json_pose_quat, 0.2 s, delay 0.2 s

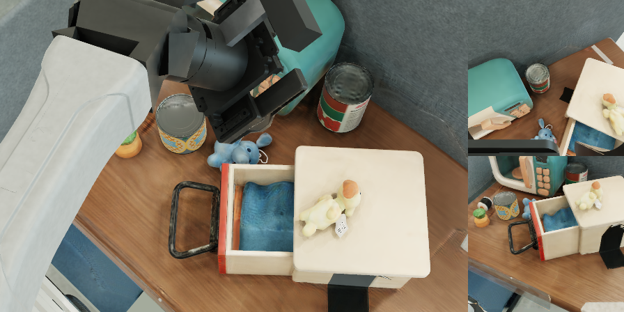R 354 78 188, 62 -27 -74, -45 -89 -5, 66. Camera 97 -135 770, 31 28 -91, 67 -74 0
{"arm": {"position": [0.354, 0.078, 0.188], "rotation": [0.061, 0.905, -0.223, 0.357], "gripper": 0.066}}

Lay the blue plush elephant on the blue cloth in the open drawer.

{"arm": {"position": [0.345, 0.105, 0.142], "rotation": [0.144, 0.861, -0.401, 0.278]}}
